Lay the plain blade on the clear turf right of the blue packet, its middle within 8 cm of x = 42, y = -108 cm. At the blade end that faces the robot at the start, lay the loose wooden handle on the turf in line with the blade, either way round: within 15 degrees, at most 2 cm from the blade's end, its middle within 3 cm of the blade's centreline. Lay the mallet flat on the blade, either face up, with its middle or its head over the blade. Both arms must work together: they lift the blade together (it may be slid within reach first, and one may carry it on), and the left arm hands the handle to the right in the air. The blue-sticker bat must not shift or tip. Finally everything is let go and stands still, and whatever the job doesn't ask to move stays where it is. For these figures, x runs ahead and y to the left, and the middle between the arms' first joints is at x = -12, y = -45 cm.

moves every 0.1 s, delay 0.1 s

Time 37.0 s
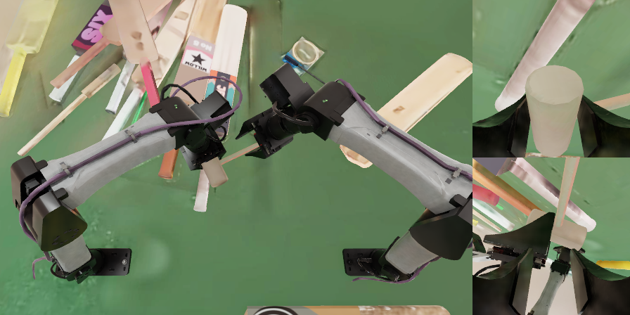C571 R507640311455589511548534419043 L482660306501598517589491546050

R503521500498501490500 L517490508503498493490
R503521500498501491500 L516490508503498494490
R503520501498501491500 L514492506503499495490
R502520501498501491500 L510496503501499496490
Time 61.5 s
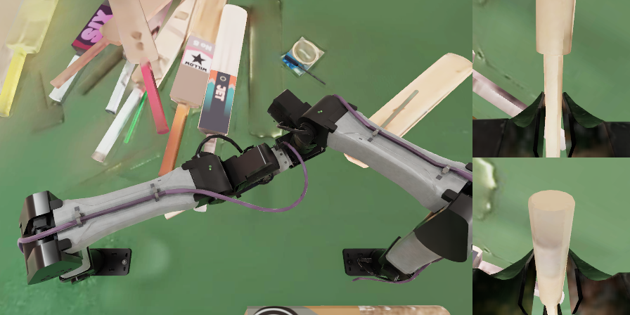C571 R536659309508599514543509410032 L506657294536586536546518413019

L499501500500500500521
R497499501
R496498501
R496498502
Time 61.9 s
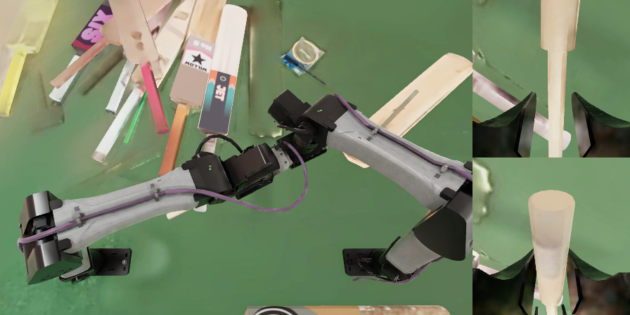C571 R537660309510599512543507410032 L506657294536586536546518413041

R496498501
R496498502 L498501499
R496498502 L497501499
R496498502 L492494495500500502500
R496498503502499502490 L487486492
R496499505504496503490 L477472484
R497499507505494504490 L467457476
R513505503505489504490 L451449469
R530510497504486503490 L438450465
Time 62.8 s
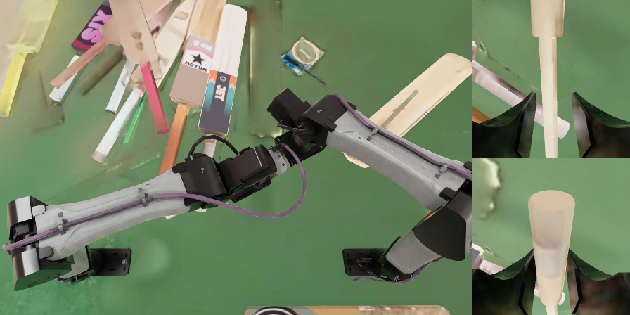C571 R536660311507598516546511412032 L503650291536586536546517413041

R554514489503485502490 L434465468500499503500
R563512487503484503490 L437477471499499504500
R564514487504485503490 L454491480499499505500
R560517488504486502490 L468498486499499505500
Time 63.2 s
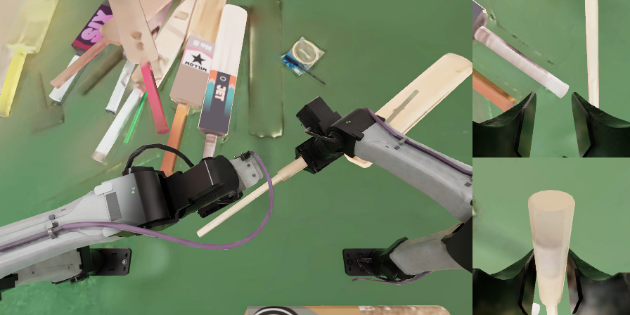C571 R551666307506599516554510416032 L489637282540584537546516413041

R548522492504488502490 L480502492500499505500
R539525495504491502490 L484503494500499504500
R526526498502493502490 L486501496500500504500
R518525498501495502490 L487500497500500503500
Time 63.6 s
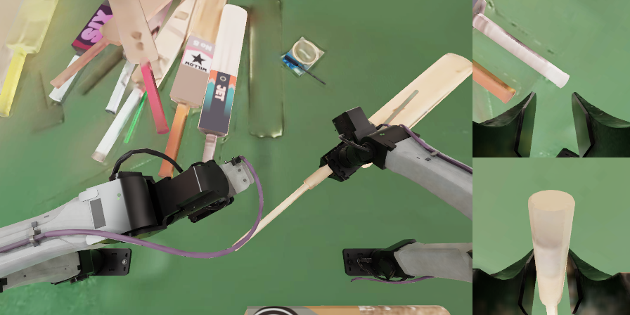C571 R572674304505598516560510420032 L484636280538585536546516413041

R511519499500496502490 L487499497
R509518497498497501490 L487499497
R507515495497498500490 L489499497
R507514492495499500490 L493499499
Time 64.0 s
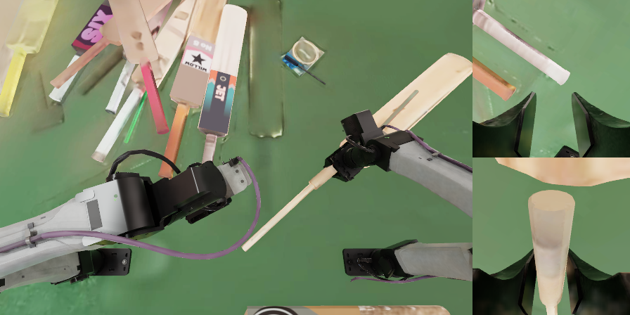C571 R576678305504598519562512422032 L482636279537586536546517413041

R505512490495500500490 L496501500
R504511490496500500490 L498502500
R503510490496500500524
R503509490496500500524
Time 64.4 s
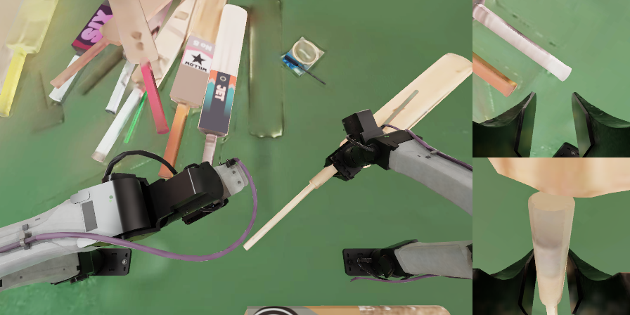C571 R577679306504598518562512422032 L481636279536586536546517413041

R503510489496500500522
R504510489496500500500
R504509490496500499500
R504507492497500499500
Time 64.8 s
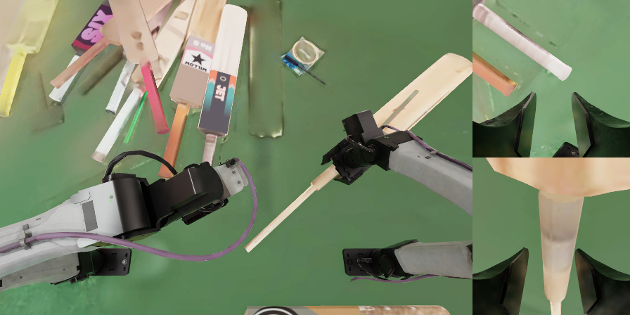C571 R576680305503598518562512422055 L480636279536586536546517413041

R504507492497499499500
R504507491497499498500
R504508491496500498500
R504503488496500498500
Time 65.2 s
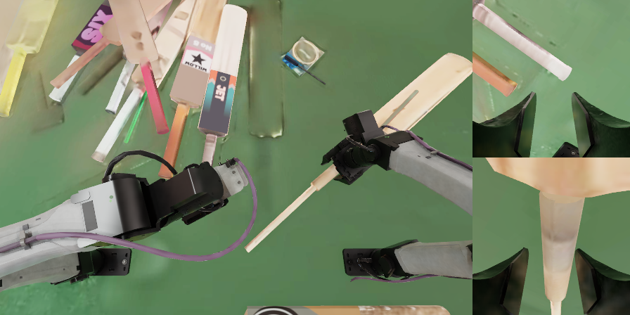C571 R576680305502598518562513422055 L480636279536586536546517413041

R504499485495500498500
R506486482494500497500
R508474480493499496500
R513457485494498494500
R517442498498497493500
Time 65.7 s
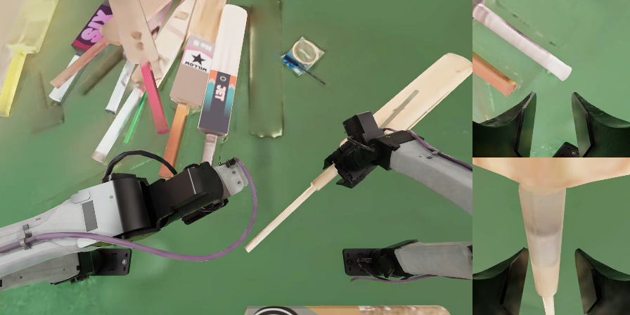C571 R577679302504599512562507422055 L480636279536586536546517413041

R524435509499498491500
R533437511498499489500
R534446509497500489500
R531457506496500489500
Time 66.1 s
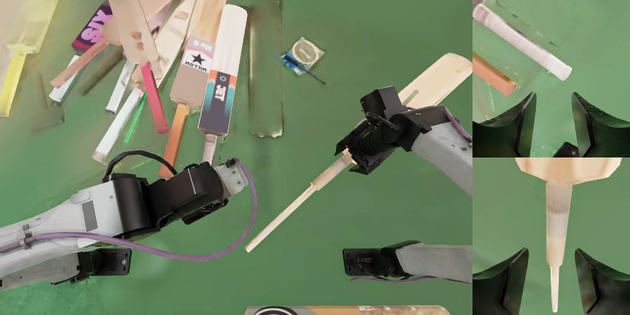C571 R582659309507599515563508423055 L480636279536586536546518413041

R523475499494499491500
R516486495494499492500
R512493492495500494500
R509494494497500495500
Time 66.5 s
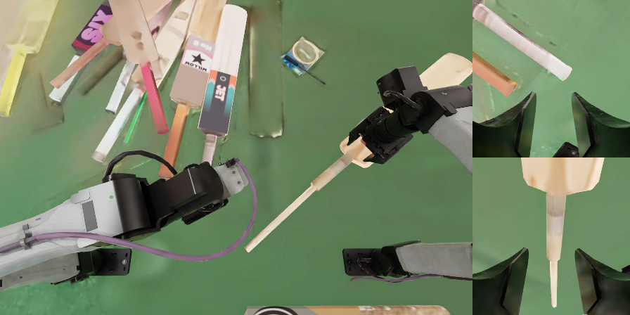C571 R586652311511598513563503423055 L480636279536586536546518413041

R508494497498500495500
R508494498499500495500
R508494499499500496500
R508494499499500496500
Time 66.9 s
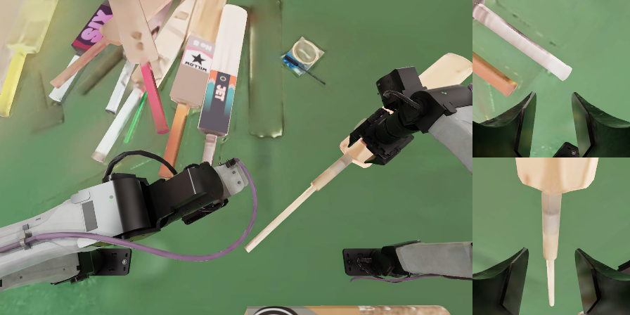C571 R587652310512599512563501423055 L480636279536586536546518413041

R506495499500500496500
R505497499
R503499498
R501499499
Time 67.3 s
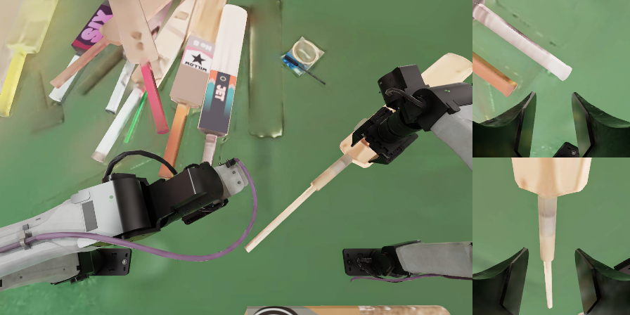C571 R588651310515598511563499423055 L480636279536586536546518413041

hold
hold
R498499501
R498499501
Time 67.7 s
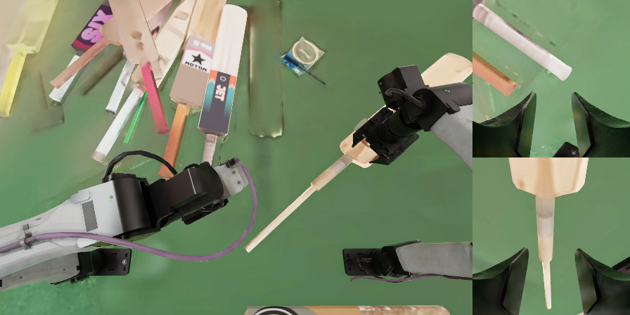C571 R589651310516598511563498423055 L480636279536586536546518413041

R498499501
hold
hold
hold
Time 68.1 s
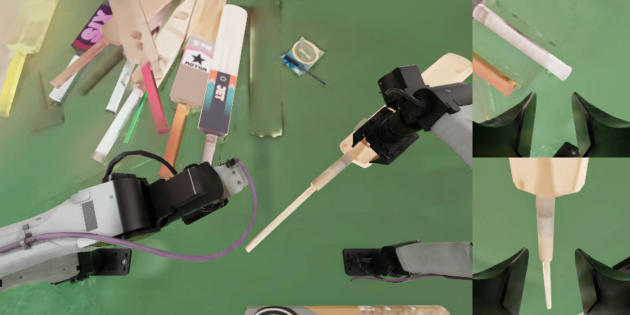C571 R589650310516598511563498423055 L480636279536586536546518413041

hold
hold
hold
hold
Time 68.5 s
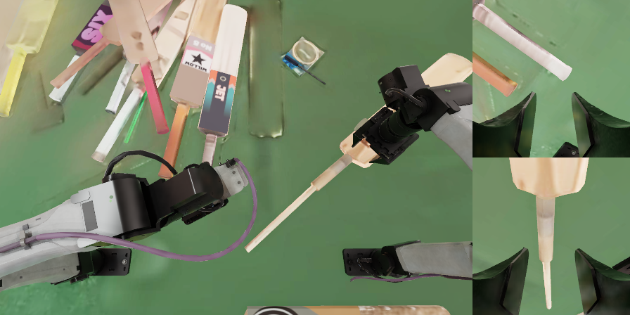C571 R589650310516598511563498423055 L480636279536586536546518413041

hold
hold
hold
hold
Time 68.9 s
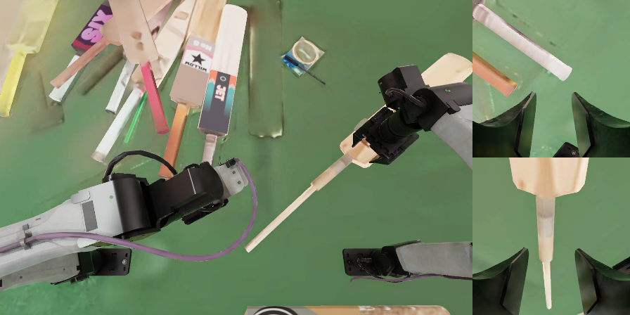C571 R589650310516598511563498423055 L481636279536586536546518413041

done
